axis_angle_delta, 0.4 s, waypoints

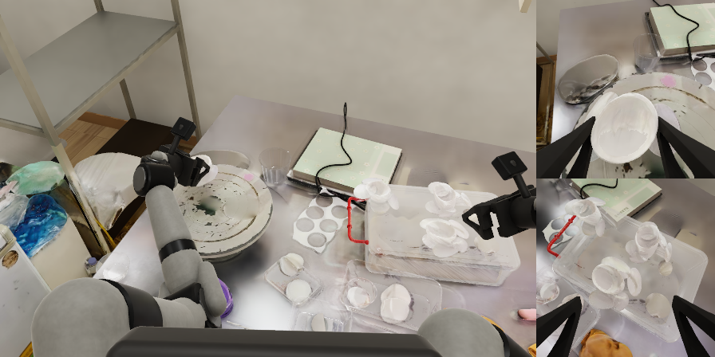R 487 -401 254, 64 29 -71, 42 -91 1, 90. L 666 220 207, 69 -40 -61, -51 -86 -1, 59. Camera -92 -7 906, 71 5 -70, 4 -100 -3

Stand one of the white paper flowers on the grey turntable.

right position: 0.1 0.0 0.2; rotation: -0.39 -0.81 0.44 0.2; gripper: 9.0
left position: -0.1 0.1 -2.3; rotation: -0.53 0.76 0.37 0.6; gripper: 5.5
